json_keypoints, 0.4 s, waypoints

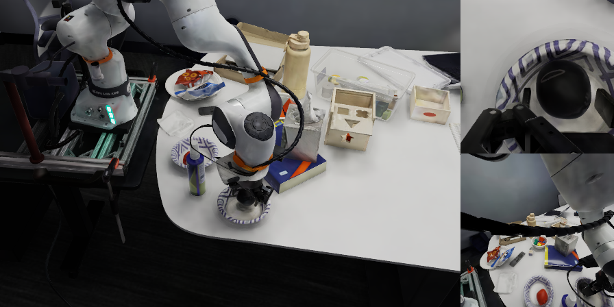R 469 -322 39, -8 22 -97, 92 -37 -16, 69. Camera 505 -1120 969, -7 72 -69, 99 10 0
{"arm": {"points": [478.6, -349.3, 156.0, 428.3, -306.1, 46.6, 509.8, -338.7, 32.4]}}

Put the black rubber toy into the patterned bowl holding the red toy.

{"arm": {"points": [477.3, -342.7, 147.8, 428.7, -301.8, 36.7, 510.6, -334.3, 24.5]}}
